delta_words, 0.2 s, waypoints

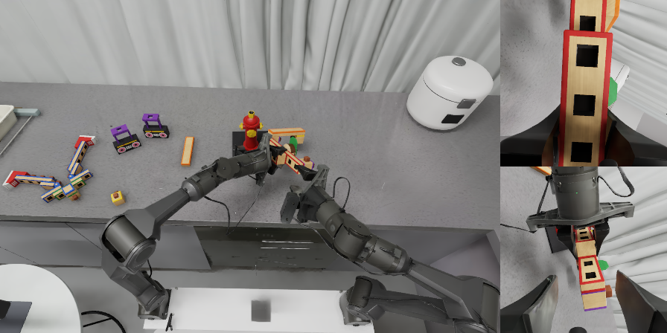R 127 640 386, -35 39 86, 22 -85 47, 57. L 95 692 499, 77 38 52, 11 -87 49, 31. Camera 870, 0 83 55, 100 0 0

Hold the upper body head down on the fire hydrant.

R left 10 up 4 away 18 tipaway 4 tipright 4 close 1 L left 3 up 1 away 2 tipaway 2 tipleft 1 close 31
